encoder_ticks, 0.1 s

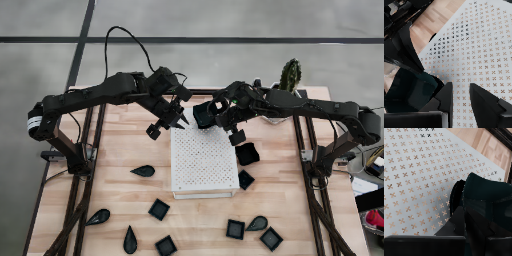R joints -17 89 75 -34 -7 -47, 106 -45 222, 8 67 -73, 82 37 43, 1. L joints 19 92 91 -54 20 59, 68 54 278, -16 -64 -75, -70 61 -37, 13. Camera -305 24 1040, 43 0 -90, 1 -100 0
1854,3058,2896,1663,1967,1515,1,2261,3094,3083,1429,2278,2723,13

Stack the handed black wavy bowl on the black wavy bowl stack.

1852,3059,2874,1686,1964,1516,0,2244,3068,3042,1446,2270,2712,53
